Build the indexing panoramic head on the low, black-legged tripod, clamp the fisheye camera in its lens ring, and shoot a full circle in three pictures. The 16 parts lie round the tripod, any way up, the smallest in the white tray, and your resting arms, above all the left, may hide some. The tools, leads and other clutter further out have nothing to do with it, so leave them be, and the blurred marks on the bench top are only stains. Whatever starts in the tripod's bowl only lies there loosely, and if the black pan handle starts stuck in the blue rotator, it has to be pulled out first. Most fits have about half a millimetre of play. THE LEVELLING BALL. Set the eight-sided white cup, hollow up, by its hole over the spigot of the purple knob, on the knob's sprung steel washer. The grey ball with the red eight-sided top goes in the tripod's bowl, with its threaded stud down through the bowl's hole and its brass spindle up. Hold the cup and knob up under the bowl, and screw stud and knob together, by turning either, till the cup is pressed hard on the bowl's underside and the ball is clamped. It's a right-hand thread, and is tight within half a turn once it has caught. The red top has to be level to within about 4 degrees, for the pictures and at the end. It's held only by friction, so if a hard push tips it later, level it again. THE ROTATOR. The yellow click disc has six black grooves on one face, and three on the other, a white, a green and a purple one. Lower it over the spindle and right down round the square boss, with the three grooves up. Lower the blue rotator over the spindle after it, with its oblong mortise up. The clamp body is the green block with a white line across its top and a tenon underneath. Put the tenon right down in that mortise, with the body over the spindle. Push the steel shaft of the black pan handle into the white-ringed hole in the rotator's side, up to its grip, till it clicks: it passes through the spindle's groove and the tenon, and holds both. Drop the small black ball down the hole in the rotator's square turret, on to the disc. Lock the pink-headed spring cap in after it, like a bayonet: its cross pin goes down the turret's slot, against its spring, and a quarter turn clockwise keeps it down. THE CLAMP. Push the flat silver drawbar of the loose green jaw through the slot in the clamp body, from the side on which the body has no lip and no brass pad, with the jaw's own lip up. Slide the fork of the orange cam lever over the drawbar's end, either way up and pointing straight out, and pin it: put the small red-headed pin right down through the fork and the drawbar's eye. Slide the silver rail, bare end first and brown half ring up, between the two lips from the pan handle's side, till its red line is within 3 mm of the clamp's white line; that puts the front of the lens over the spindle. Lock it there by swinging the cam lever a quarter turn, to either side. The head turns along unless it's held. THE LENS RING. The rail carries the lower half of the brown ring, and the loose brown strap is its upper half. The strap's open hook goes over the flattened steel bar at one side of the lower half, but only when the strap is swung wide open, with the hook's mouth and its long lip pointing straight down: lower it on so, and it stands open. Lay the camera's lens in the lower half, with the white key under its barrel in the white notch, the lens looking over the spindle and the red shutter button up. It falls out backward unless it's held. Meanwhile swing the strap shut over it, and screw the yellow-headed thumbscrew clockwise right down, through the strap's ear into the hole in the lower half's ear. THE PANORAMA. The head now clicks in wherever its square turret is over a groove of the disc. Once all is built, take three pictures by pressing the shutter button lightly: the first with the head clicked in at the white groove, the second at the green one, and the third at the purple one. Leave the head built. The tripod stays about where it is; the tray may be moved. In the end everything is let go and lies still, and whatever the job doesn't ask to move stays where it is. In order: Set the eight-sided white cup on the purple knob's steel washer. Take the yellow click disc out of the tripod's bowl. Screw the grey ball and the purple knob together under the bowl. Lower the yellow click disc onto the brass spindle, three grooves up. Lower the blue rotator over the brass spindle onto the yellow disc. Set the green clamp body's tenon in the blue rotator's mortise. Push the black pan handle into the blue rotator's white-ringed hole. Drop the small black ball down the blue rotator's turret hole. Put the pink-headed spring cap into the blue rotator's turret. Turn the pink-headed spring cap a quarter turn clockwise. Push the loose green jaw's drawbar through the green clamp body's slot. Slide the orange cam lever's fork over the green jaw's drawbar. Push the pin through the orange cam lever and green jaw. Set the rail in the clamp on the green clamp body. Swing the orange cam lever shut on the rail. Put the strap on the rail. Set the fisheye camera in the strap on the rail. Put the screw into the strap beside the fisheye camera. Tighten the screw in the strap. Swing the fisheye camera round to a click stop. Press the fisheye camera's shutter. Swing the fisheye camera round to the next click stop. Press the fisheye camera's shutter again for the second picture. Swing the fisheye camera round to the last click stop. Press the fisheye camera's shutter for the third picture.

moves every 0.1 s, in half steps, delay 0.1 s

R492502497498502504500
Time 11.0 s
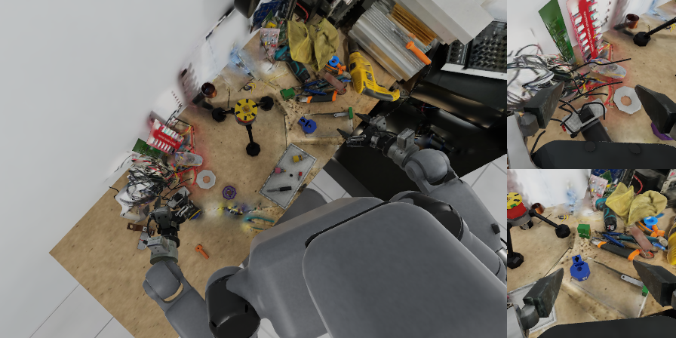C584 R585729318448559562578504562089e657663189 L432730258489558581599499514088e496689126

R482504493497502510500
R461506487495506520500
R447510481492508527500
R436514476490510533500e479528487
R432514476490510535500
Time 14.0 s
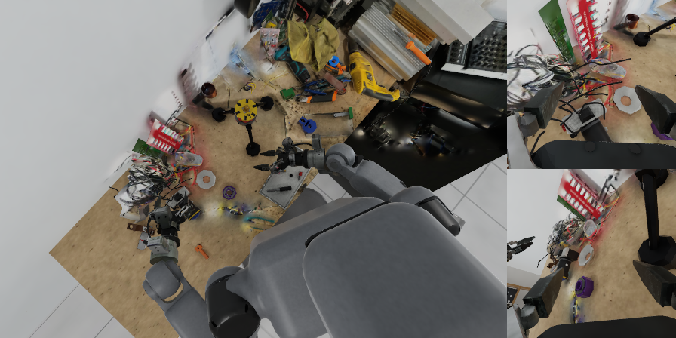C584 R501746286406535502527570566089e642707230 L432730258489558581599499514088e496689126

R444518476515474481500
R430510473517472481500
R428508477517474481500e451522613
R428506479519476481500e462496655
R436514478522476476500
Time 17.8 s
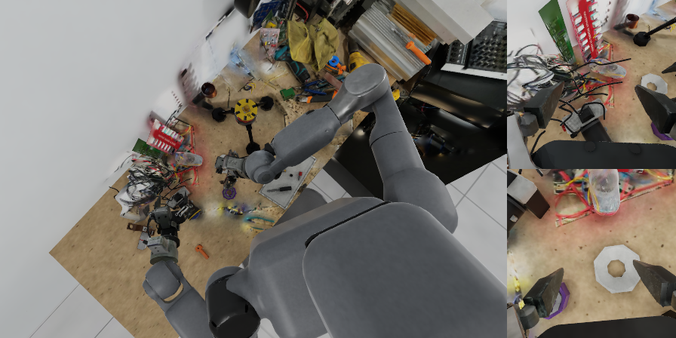C584 R472759280451587507516501599089e582666321 L432730258489558581599499514088e496689126

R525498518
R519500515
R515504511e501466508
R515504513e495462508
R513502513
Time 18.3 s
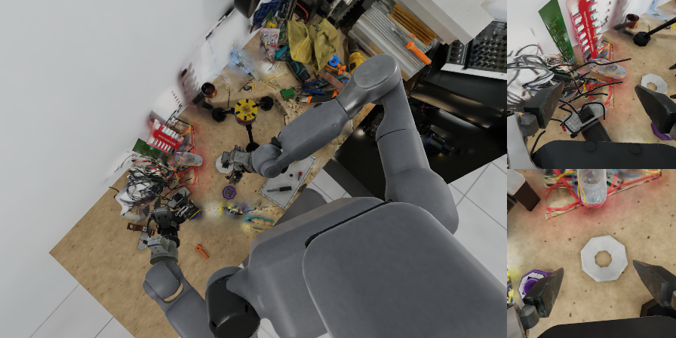C584 R476759284451587507516501599089e585660323 L432730258489558581599499514088e496689126

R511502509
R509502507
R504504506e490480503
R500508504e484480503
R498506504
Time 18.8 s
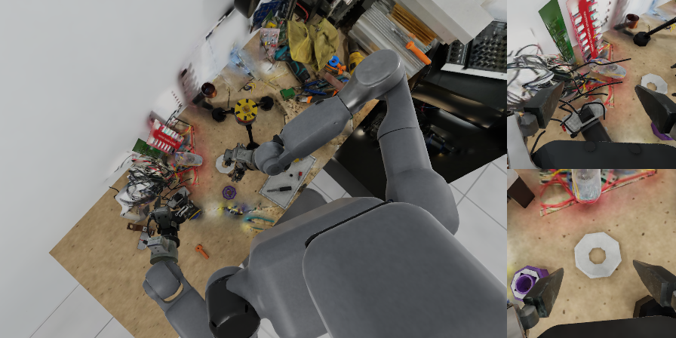C584 R478760285451587507516501599089e585656324 L432730258489558581599499514088e496689126

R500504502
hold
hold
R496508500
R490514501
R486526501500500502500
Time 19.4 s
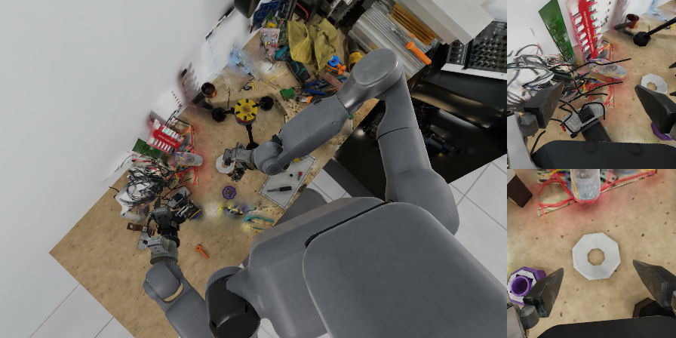C584 R477762286451587507516501599089e582656324 L432730258489558581599499514088e496689126

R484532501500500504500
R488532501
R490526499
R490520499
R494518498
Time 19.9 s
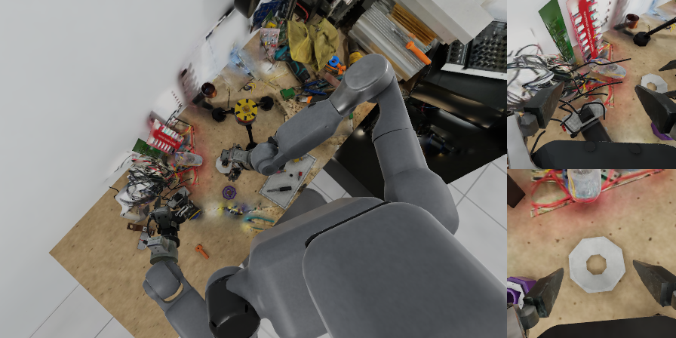C584 R473768287450586507516501599089e580659323 L432730258489558581599499514088e496689126

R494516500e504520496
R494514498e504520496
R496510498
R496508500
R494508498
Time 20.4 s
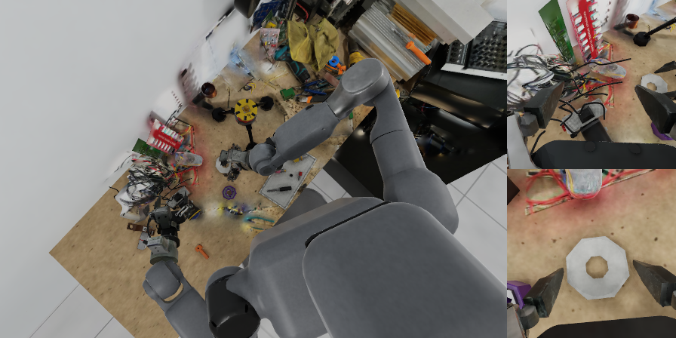C584 R472771287450586507516501599089e579662322 L432730258489558581599499514088e496689126

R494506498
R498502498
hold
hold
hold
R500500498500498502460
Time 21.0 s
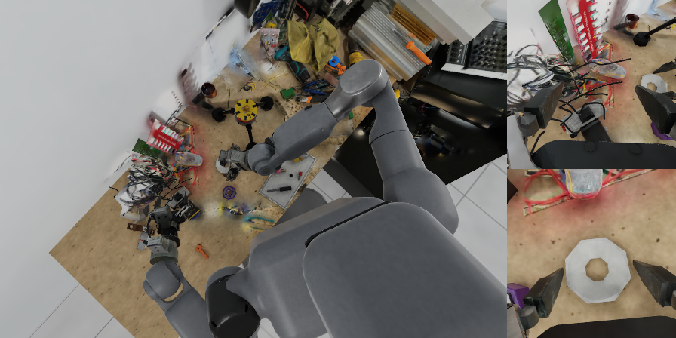C584 R472771287450586507516501599089e579663322 L432730258489558581599499514088e496689126

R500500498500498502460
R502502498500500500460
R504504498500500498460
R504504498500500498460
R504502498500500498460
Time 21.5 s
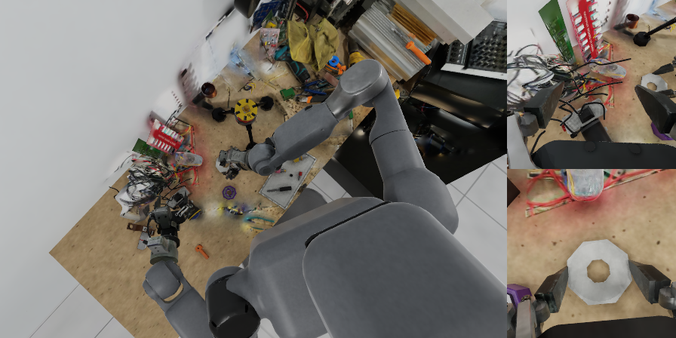C584 R471771287449586507515500599076e579663322 L432730258489558581599499514088e496689126

R504502498
R502504498
R502504500
R504502500
R504502500
R504502500
R504504500
R504504500
R504502500
R504502500
R504502500
R504502500
R504502500
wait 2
R502494500
R502486500
R500460494
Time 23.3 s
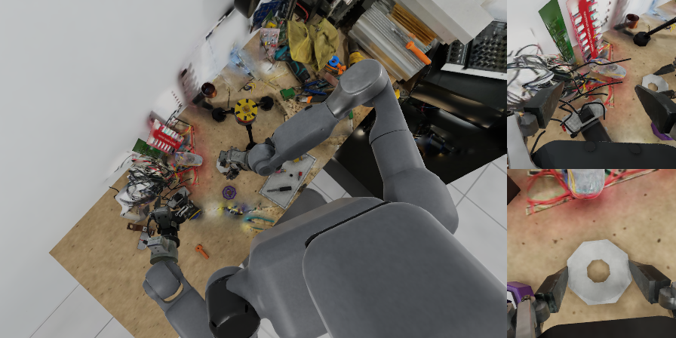C584 R473771286451587507515501599076e579661322 L432730258489558581599499514088e496689126

R493436490
R490412475500496504490
R493402462500494504490
R494406444500492504490
R495414430500490504490
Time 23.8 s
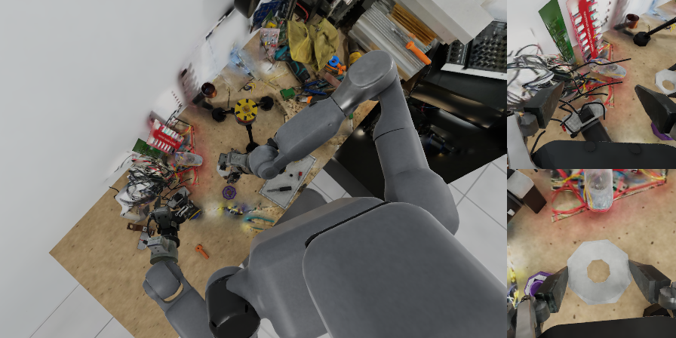C584 R474754279451587505512501599076e579656323 L432730258489558581599499514088e496689126

R497442424500490504490
R495466430502490504490
R498484442500492502490
R497488456498494502490
R496496466
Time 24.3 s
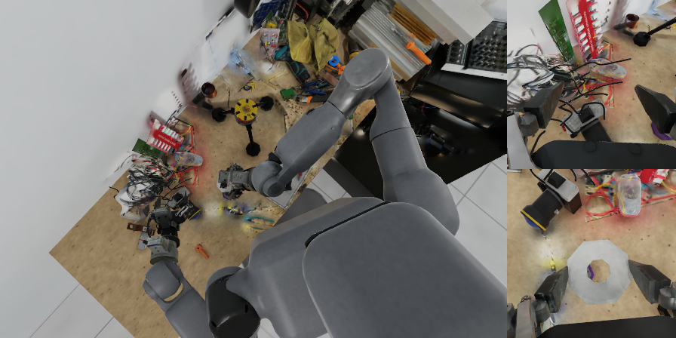C584 R475746265451587503506500600076e575654323 L432730258489558581599499514088e496689126

R496502470500498502490
R498504470
R499504478500496502490
R497502480
R497502482
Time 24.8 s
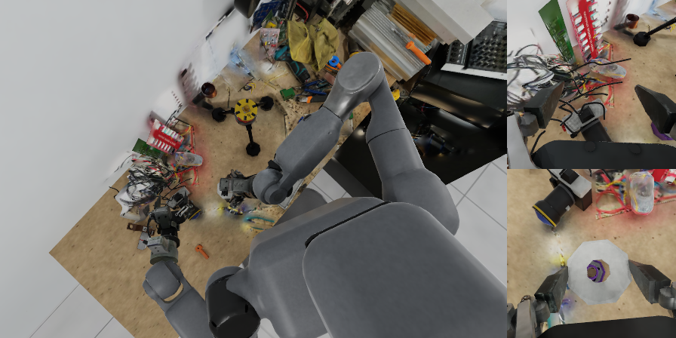C584 R476747260451587502503500600076e572656322 L432730258489558581599499514088e496689126

R495500486
R495504490
R495506490
R495508492
R494502496
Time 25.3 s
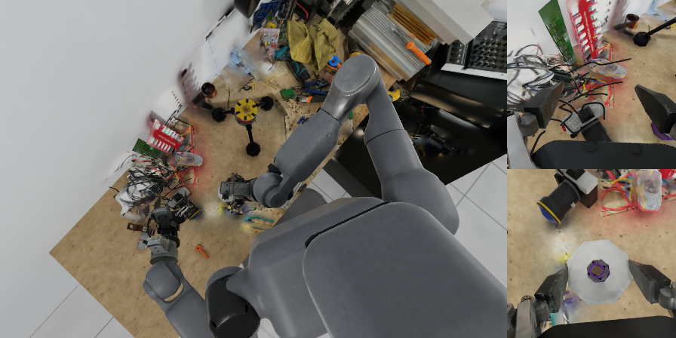C584 R476749257451587501503500600076e570657322 L432730258489558581599499514088e496689126

R494498500
R494496500
R494496500
R494498500
R494498500
R496498500
R496498498
R496498498
R496498500
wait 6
R498504498
R496510496502500500490
R500520496
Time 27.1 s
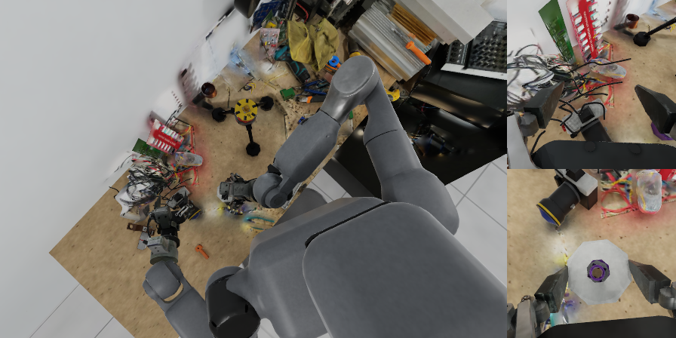C584 R475749257450586502503500600076e570658321 L432730258489558581599499514088e496689126

R502528498
R504532500
R504532498e503532492
R504522496e506530494
R506520496
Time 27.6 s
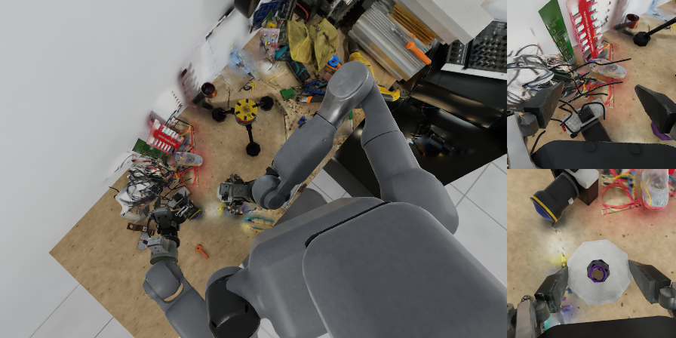C584 R475756256450587502503499600076e569662320 L432730258489558581599499514088e496689126

R502516500
R504518502
R504516500
R504516500
R504516500e506520494
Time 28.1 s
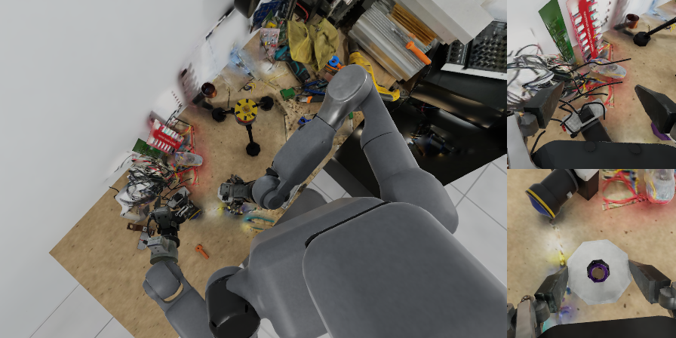C584 R475758257450586502503499600076e570665319 L432730258489558581599499514088e496689126

R504516498e506522494
R504512498
R502504500
hold
hold
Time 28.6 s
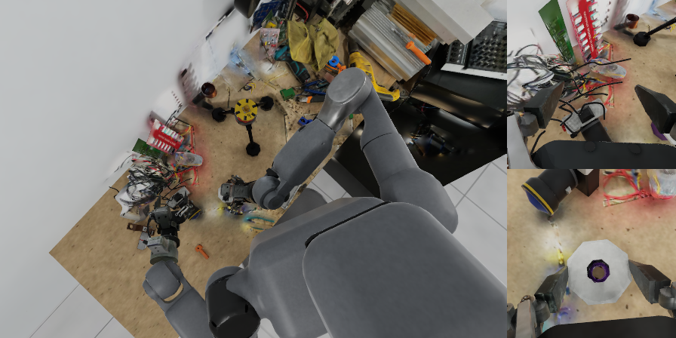C584 R475761256450587502503499600076e571668319 L432730258489558581599499514088e496689126

R504502500
R504504500
R504506500
R504508500
R504510500
R502510500
R502510500
R502508500
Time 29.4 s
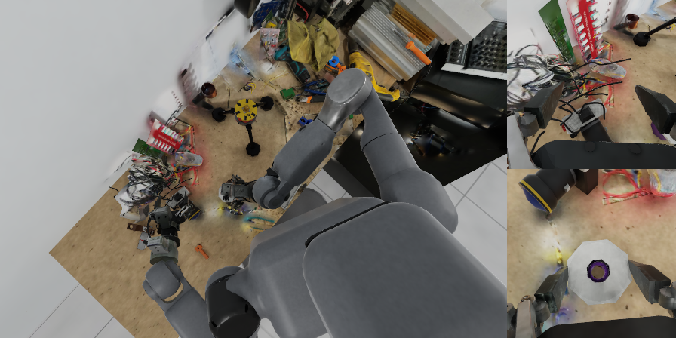C584 R475762257450587502503499600076e571668319 L432730258489558581599499514088e496689126

R504508498
R504510498
R504510498
R502510498e502516494
R502506498e502514496
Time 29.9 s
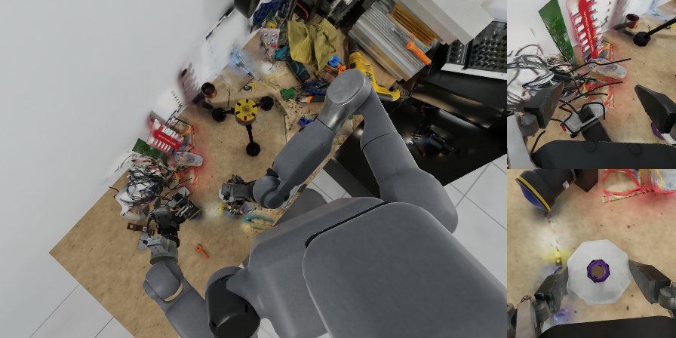C584 R475763257450586502503499600076e571669318 L432730258489558581599499514088e496689126

R500500500
R500500500
hold
hold
hold
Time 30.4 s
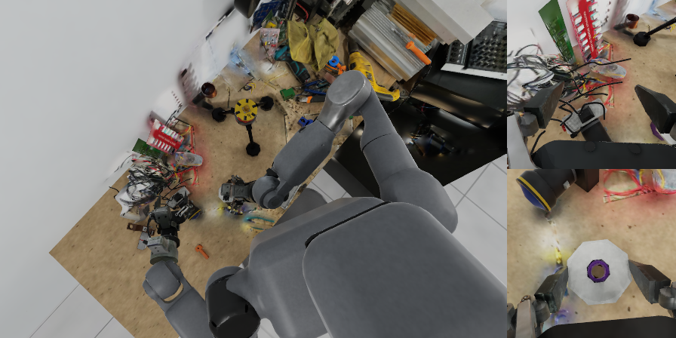C584 R475763256450587502503500600076e572670318 L432730258489558581599499514088e496689126

R500500500500500502514
R500500500500500502511
R502502500500500500510
R504504498
R504502498
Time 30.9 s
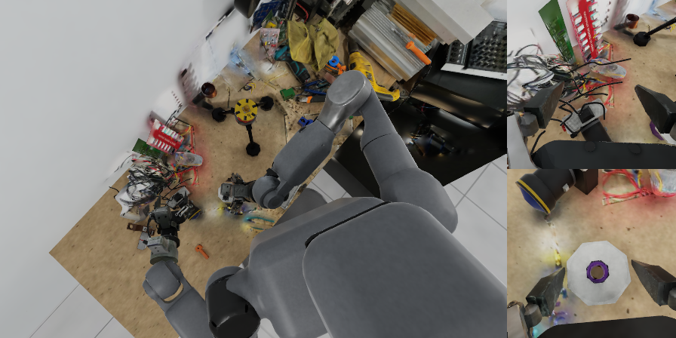C584 R474763257449586502503499600086e572670318 L432730258489558581599499514088e496689126

R504502498
R504502498
R504502498
R504502498
R504502498
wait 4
R504494500
R508486499
R517470509
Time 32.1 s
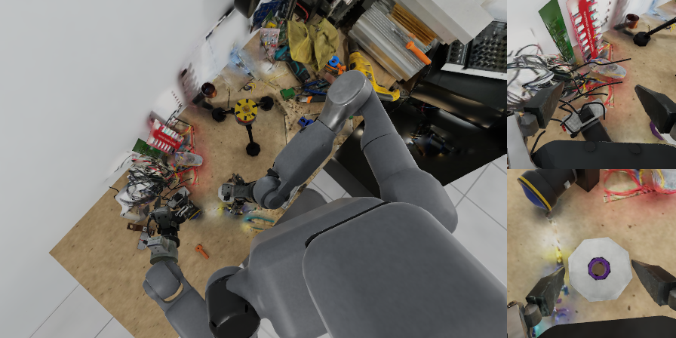C584 R476763256450586502503500600086e573670318 L432730258489558581599499514088e496689126

R521454519500504502500
R527446544502512506500
R530444560501516510500
R529452568501516510500
R525458569501516510500
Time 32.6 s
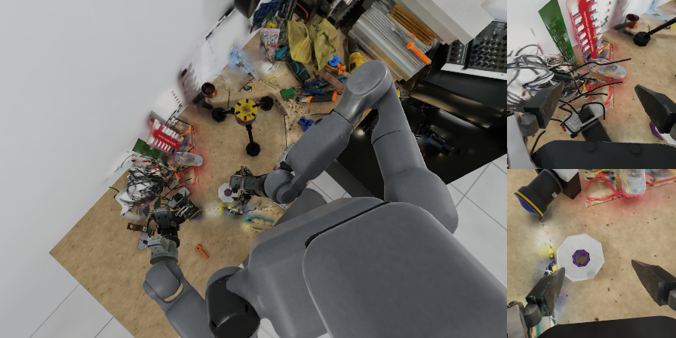C584 R483753264447585506511500599086e584664322 L432730258489558581599499514088e496689126

R520462565501516510500
R522462565501516510500
R522462565501516510500
R522464565503516508500
R520464567503516508500e571490489
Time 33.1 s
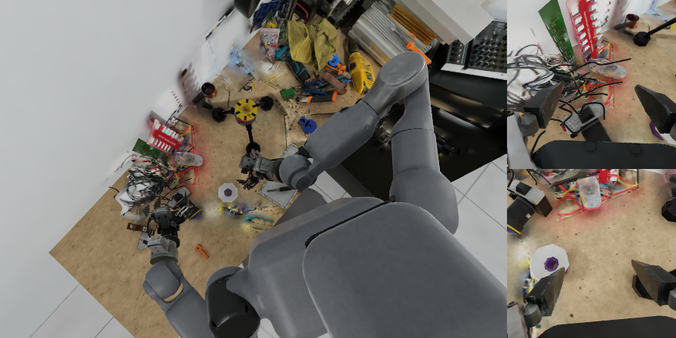C584 R490744281442580515526501597086e603658322 L432730258489558581599499514088e496689126

R520462567501516510500e575492485
R522464565501516510500
R522464563501516510500
R522462567501516510500
R522462567501516508500
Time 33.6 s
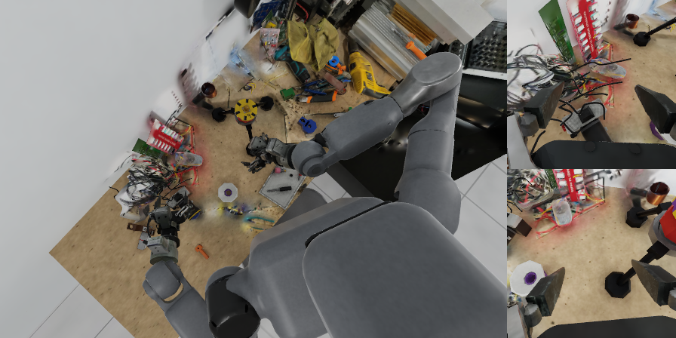C584 R496736297439576523538503592086e620654318 L432730258489558581599499514088e496689126

R523460569503518508500
R520460567503516510500e558494472
R522462565501516510500e558498470
R522466563501516508500
R518470557501514508500
